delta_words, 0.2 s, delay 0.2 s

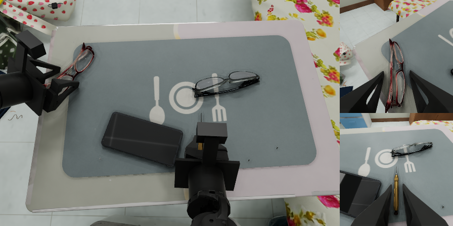R 56 476 83, 4 64 76, 100 0 -5, 25. L -235 479 223, 49 70 52, 76 -4 -65, 59. Camera 494, -2 96 29, 100 2 0

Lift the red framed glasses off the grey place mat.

R right 1 up 1 away 2 tipaway 0 open 1 L right 0 tipaway 0 close 5
